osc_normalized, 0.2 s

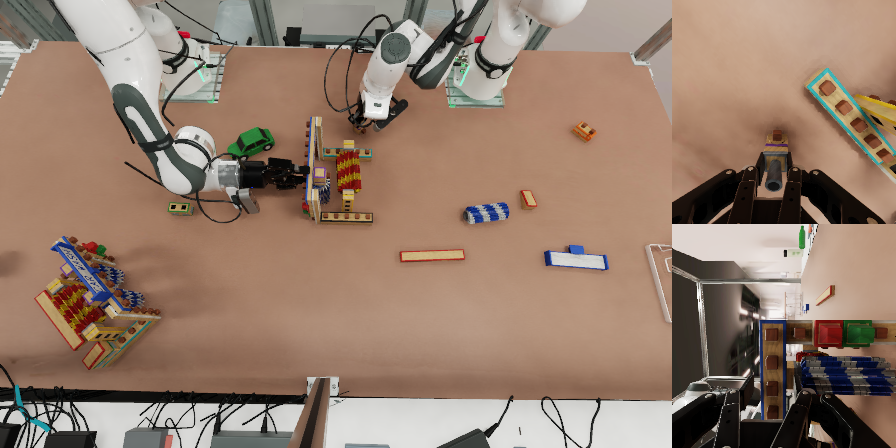R 444 -56 175, -1 100 0, 0 0 -100, 53. L 178 98 54, -16 -14 -98, 70 -72 -1, 31. Camera 839 24 935, -32 0 -95, -1 100 0

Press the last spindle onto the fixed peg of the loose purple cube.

[0.000, 0.000, 0.000, 0.000, 0.000, 0.000, -0.22, 0.001, -0.004, 0.000, -0.008, -0.007, -0.003, 1.00]
